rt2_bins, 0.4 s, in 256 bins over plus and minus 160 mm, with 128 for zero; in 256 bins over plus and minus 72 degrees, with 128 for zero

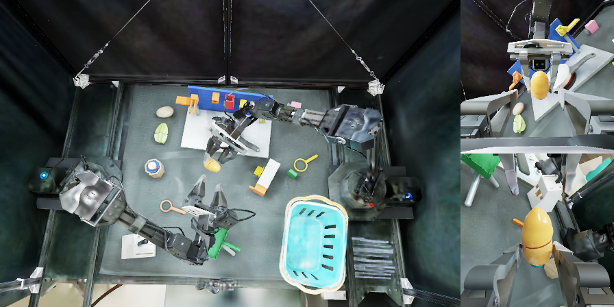R 57 43 148, -70 61 -37, 23 68 69, 35. L -14 39 183, 98 -14 -17, -22 -68 -70, 55. Camera -192 -20 1043, 30 0 -95, 3 -100 1

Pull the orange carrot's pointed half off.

0 128 128 128 128 128 128 255 140 125 126 127 128 127 27
